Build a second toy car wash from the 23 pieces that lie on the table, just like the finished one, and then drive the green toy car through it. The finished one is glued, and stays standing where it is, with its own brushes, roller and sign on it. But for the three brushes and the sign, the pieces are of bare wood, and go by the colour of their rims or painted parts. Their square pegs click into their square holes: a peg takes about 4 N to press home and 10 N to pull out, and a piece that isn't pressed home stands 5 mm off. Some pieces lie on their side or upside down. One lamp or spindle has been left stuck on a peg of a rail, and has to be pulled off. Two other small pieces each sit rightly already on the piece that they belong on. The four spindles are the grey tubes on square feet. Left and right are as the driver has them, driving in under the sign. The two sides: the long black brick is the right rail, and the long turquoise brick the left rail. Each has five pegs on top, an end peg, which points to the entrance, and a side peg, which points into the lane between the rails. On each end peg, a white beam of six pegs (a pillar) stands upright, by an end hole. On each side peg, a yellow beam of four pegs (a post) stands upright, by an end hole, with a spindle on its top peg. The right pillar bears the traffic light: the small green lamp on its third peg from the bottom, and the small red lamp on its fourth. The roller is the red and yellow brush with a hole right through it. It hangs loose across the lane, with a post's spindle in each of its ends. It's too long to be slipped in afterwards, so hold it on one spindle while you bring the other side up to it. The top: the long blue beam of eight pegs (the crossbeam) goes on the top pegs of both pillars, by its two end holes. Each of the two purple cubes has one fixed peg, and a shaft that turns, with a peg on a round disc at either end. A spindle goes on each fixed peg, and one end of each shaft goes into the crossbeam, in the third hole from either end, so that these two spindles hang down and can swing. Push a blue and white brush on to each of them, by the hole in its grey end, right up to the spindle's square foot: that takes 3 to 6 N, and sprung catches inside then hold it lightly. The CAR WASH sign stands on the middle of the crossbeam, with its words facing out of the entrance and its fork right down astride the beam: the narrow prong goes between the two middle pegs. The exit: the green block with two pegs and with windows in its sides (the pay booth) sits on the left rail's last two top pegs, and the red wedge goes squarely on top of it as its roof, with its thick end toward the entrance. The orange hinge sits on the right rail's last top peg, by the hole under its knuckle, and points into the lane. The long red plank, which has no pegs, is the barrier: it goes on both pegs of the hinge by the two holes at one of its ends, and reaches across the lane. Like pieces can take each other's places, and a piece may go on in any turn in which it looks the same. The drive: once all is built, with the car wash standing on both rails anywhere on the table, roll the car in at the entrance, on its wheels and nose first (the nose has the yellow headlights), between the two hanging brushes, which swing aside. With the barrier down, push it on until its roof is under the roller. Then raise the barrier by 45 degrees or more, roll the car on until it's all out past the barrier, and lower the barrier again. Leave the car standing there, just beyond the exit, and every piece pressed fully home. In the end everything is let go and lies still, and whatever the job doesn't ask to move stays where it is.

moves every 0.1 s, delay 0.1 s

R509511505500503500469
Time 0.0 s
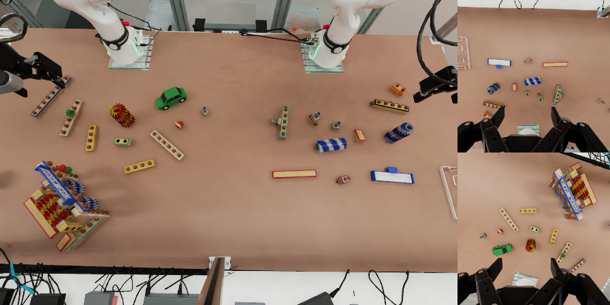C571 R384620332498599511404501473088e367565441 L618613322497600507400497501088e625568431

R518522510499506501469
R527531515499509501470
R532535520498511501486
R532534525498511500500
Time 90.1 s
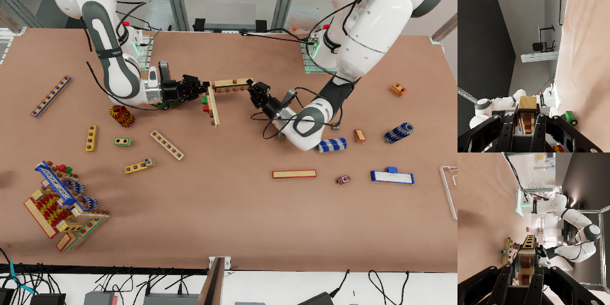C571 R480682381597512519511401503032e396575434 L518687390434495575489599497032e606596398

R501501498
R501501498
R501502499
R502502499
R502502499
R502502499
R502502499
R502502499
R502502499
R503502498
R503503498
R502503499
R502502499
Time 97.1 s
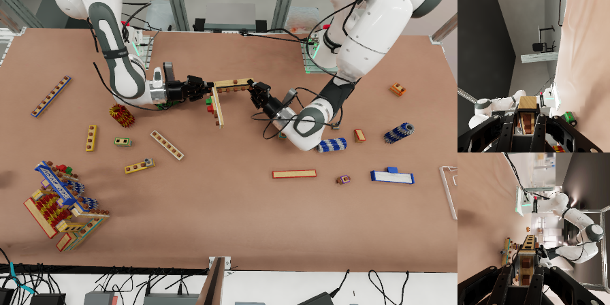C571 R484683381597512519512401503032e398576434 L518687390434495575489599497032e606597398

R500500500500500500526 L498498499
R500500501500500500519 L497499498
R500500502500499500506 L497501496
R500500503 L498501496
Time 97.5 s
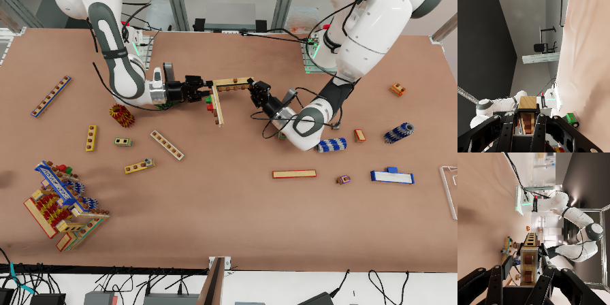C571 R484683381598512518512401503058e398576434 L518687391435494576488599498032e606597398

R500500503 L498502496
R500500503 L499502497
R500500503 L499502498
R500500503 L500502499
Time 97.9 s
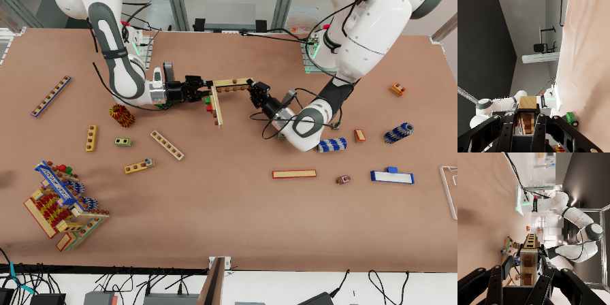C571 R484683381598512518512401503058e398576434 L518687390435494576488599498032e606597397

R500500503
R500500503
R486499500499499501500
R471497497497499502500
R471496496497499501500
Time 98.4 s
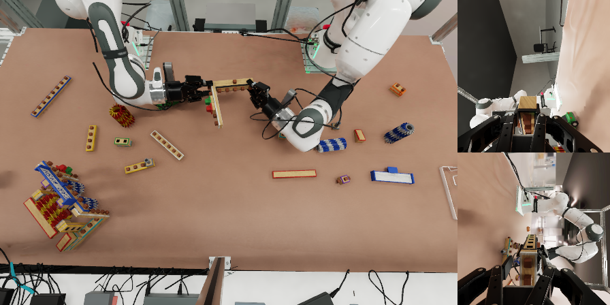C571 R482684381597514520513401504058e398576434 L518687390435494576488599498032e606597397

R465497488491499504500
R462498484485498506500
R459500478480497509500
R459500473478496511500
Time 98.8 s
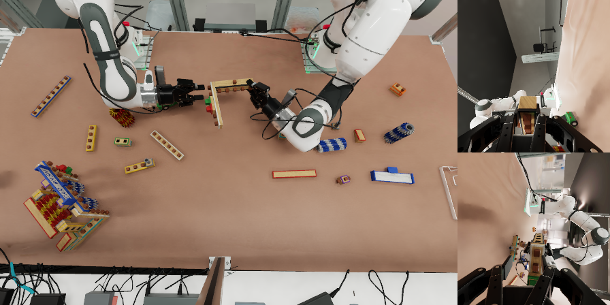C571 R472687376595523520520403515058e396575433 L518687390435494575488599497032e606597397

R471495479483497507500
R473495478483496507500
R471499478481494508500
R476500483485495507500
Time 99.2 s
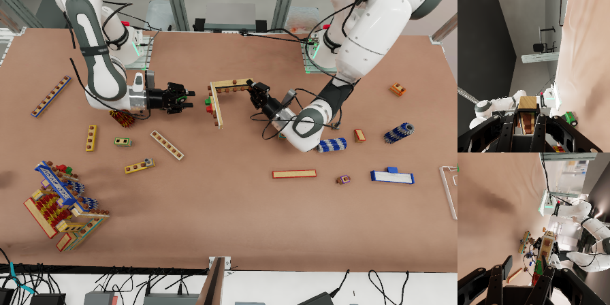C571 R462690368591537519529411534058e392573433 L518687390435495575489599497032e606597397

R473500479484495508500
R470501476482494509500
R476498481485495507500
R474498478484493507500
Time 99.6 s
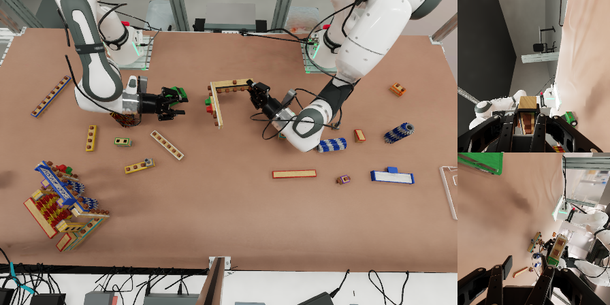C571 R455692363586547518535419547058e391573433 L518687390435495575489599497032e606597397

R470499477483492508500
R476498481486493506500e487496500
R473500478485492507500
R470502475484491509500
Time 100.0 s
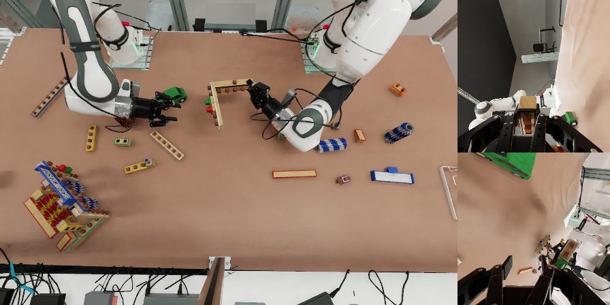C571 R448694357581556517537429559058e390573433 L518687390435495575489599497032e606597397

R476501480487492507500
R475502478486491508500
R471504475485489510500
R476504479487491508500
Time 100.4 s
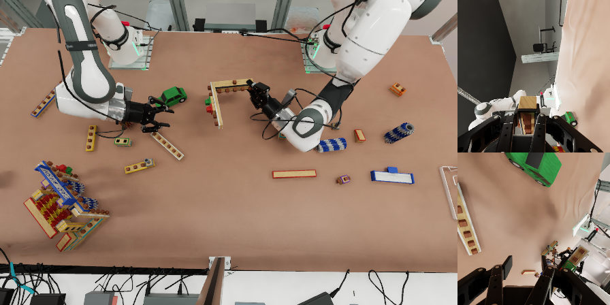C571 R440696351574566516538441572058e389573432 L518687390435495575489599497032e606597397

R472506475487490509500
R468510473486488511500
R473509477489490509500
R471510474488489510500
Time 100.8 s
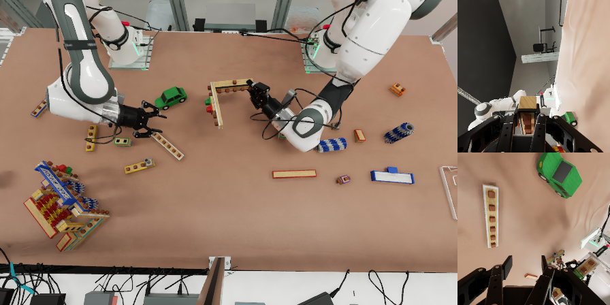C571 R433697345566574514535454581058e390574431 L518687390435495575489599497032e606597397

R468512472487487511500
R474509477489489509500
R471510474489488511500
R467511471488486512500
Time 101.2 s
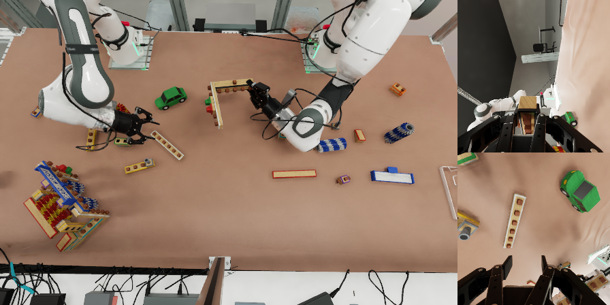C571 R426700340558581512530465589058e393576429 L518687390435495575489599497032e606597397

R473508476490488510500
R470509473490487511500
R466510471489485513500
R472508475491488510500
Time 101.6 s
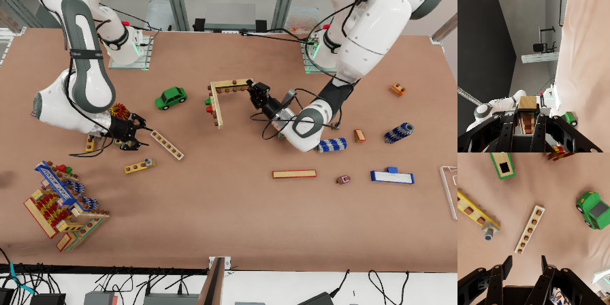C571 R418703333547588510522477595058e395578426 L518687390435495575489599497032e606597397

R470509473491486511500
R466510470490484512500
R472508475492487510500e505510488
R470510473492486512500e506513485
